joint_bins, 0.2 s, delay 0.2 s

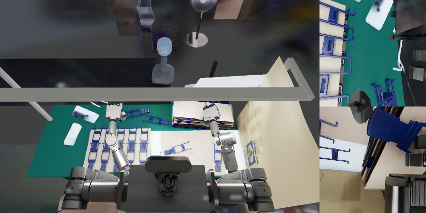R joints -85 99 -118 123 144 60 -14, 525 -333 200, -4 -36 -93, -91 40 -12, 75, tips -58 -49 146, -86 -144 146, -51 -144 139, -6 -90 64. L joints -90 -120 -119 102 -66 -26 -72, 577 360 178, 6 1 -100, 86 51 6, 83, tips -58 67 139, -75 158 130, -55 188 129, -11 105 33. Camera -133 18 1370, 55 2 -84, 1 -100 -1

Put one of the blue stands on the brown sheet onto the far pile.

128 129 128 127 127 127 128 150 128 128 128 128 128 128 128 128 128 128 128 128 128 128 128 128 128 128 128 172 128 128 128 128 128 128 128 128 128 128 128 128
